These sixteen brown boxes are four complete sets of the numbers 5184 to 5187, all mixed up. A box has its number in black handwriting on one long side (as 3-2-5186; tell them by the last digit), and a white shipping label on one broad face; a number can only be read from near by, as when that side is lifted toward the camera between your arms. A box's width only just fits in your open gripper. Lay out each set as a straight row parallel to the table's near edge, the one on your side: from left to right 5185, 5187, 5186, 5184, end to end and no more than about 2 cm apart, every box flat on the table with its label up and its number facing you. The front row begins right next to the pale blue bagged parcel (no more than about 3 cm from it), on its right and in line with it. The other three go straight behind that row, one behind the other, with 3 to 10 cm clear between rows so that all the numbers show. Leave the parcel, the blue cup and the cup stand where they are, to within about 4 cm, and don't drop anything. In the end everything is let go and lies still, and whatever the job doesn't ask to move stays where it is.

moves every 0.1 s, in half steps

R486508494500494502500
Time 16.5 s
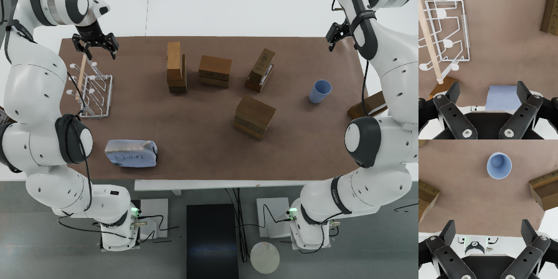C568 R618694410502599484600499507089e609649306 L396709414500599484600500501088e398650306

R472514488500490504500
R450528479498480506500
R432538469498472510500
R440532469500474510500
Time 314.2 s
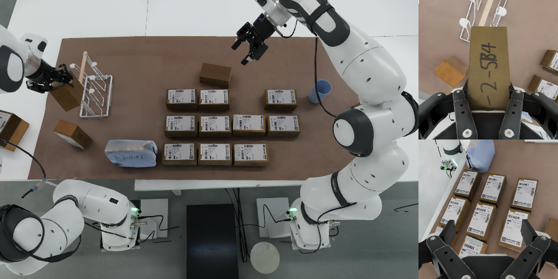C568 R522699407436567463468521592089e604654319 L369704379509599514591486539055e379655252

L498498504
L498498504
L498496502
L498494502
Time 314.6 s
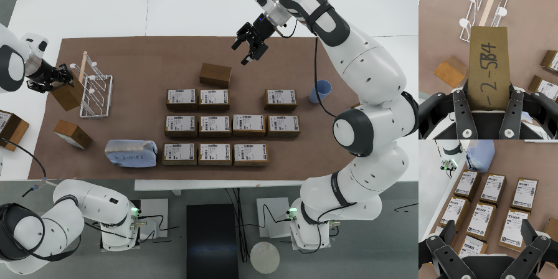C568 R522699407436567463468521592089e604654319 L369704380509599514591486539055e379655252

L498494500
hold
L524498500504514500490
L550500501510530502490
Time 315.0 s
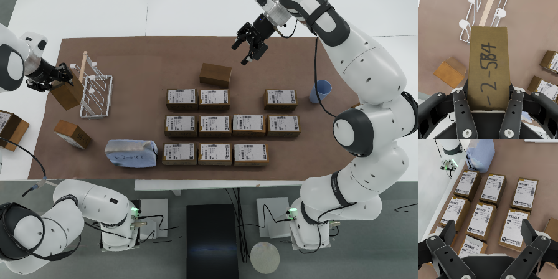C568 R522699407436567463468521592089e604654319 L369703380509598514591486538055e379655253

L572502503518544504490
L586502501522552504490
L592504493526556504490
L592504483528558504490
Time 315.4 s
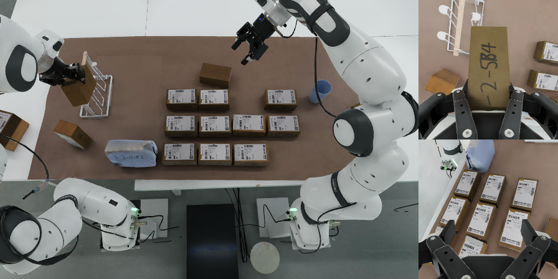C568 R522699407436567463468521592089e604654319 L380703384511598519598486515055e377656252

L590504479530558506490
L588504477530558506490
L588504479530556508490
L586506481530556510490
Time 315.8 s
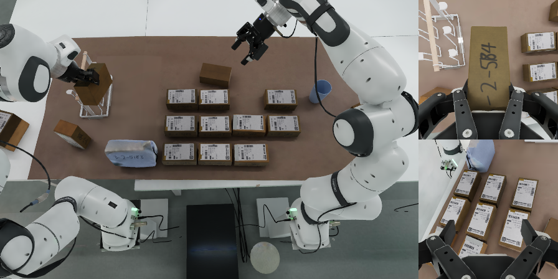C568 R522699407436567463468521592089e604654319 L394702385515595528599488488055e372659248

L584506483532556514490
L582506483532556516490
L578506483532554518490
L576506485534554520490
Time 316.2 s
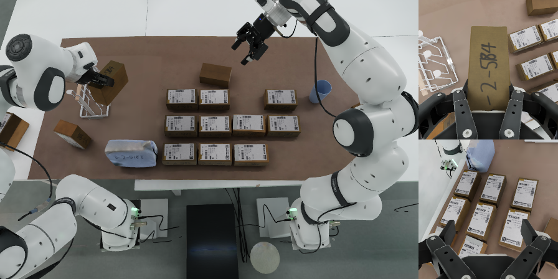C568 R522699407436567463468521592089e604654319 L407702385518592535592496462055e368662246

L576506485534552520490
L576504485534552522490
L574504485534552522490
L574504485536552524490
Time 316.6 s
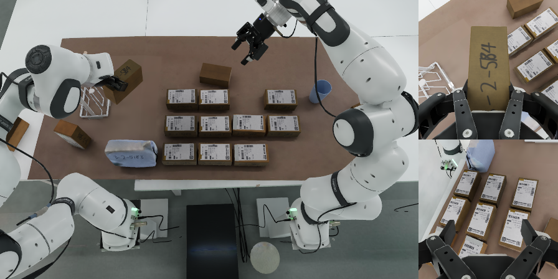C568 R522699407436567463468521592089e604654319 L419703386520588542581510442055e364663247

L572504485536552524490
L574502485536552526490
L574502485536550526490
L574500485536550526490
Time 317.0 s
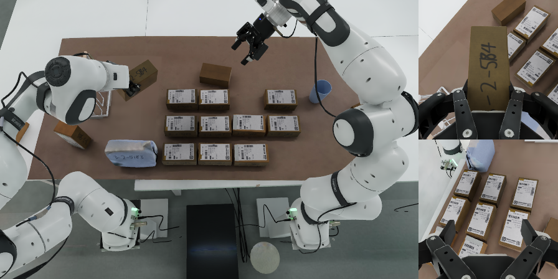C568 R522699407436567463468521592089e604654319 L432703387522584550563527427055e361664249

L572502487536548528490
L572502487538548530490
L572502491538546530490
L574504493536546532490
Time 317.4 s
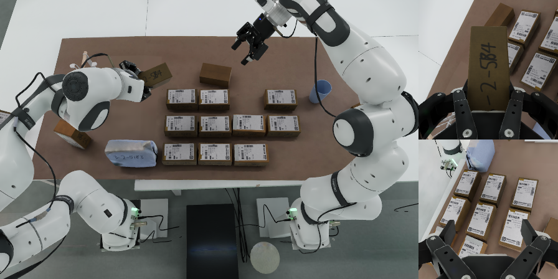C568 R522699407436567463468521592089e604654319 L444702387525578558542545421055e360663251

L576506497536546534490
L578506501536544536490
L580506503536542536490
L582508503536542538490
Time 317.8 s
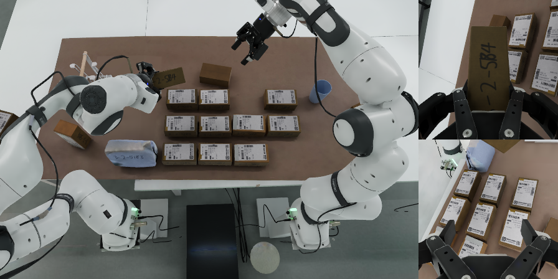C568 R522699407436567463468521592089e604654319 L455702387527571565519562424055e362661254

L582508505536542538490
L582508503536542538490
L580506505536540540490
L578504505536538540490
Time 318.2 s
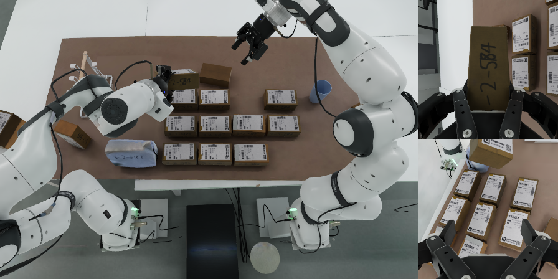C568 R522699407436567463468521592089e604654319 L468703387529565570495574433055e368656258

L576502509537536542490
L572502513539534542490
L566512515539534542490
L562522515539534544490
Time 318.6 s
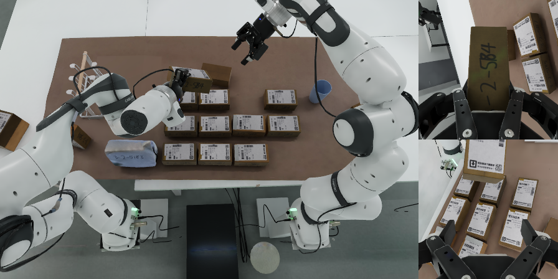C568 R522699407436567463468521592089e604654319 L480704387530558576471581449055e377653261

L554538515539532544490
L550548513537530542490
L544554511534526540490
L536554508530524536490
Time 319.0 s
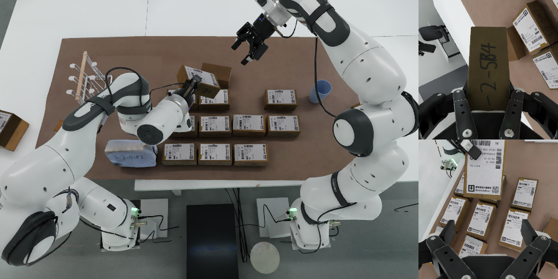C568 R522699407436567463468521592089e604654319 L487711388531550581449580469055e389650262

L530546508526520530490
L522536506520516526490
L518528506516514522490
L512522504514512518490
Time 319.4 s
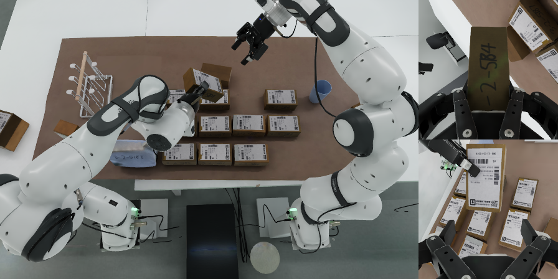C568 R522699407436567463468521592089e604654319 L492717389531546583438576481055e397649263

L508518506514510516490
L504516506512508514490
L504514506512506514490
L502514506512506514490
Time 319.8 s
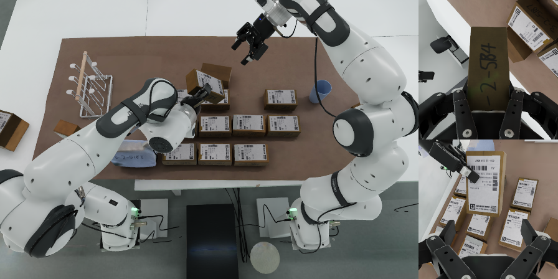C568 R522699407436567463468521592089e604654319 L493719389532545583434574486055e399648265

L502516506514506514490
L500512506510504510490
L500508504508502508490
L498502504506502506490
